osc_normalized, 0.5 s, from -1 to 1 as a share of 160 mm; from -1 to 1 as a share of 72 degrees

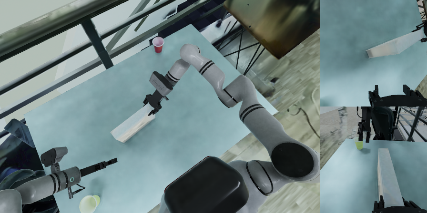R 399 -59 154, -7 70 -72, 99 10 0, 39. L 288 203 175, -6 -58 -81, -28 -78 57, 64. Camera 171 24 855, 28 -19 -94, -56 -83 0

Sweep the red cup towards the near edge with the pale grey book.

[0.192, -0.202, 0.349, 0.034, -0.299, 0.127, 1.00, 0.000, 0.000, 0.000, 0.000, 0.000, 0.000, -0.99]
